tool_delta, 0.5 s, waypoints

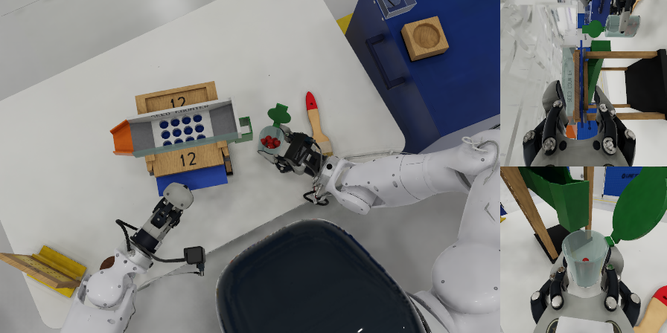R 43 1207 313, -86 10 49, 50 2 87, 63. L -134 1083 170, 60 1 80, 0 100 -1, 49. Camera 1299, 0 98 20, 100 0 0

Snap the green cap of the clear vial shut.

R538448462527501499459 L520475479500506500501
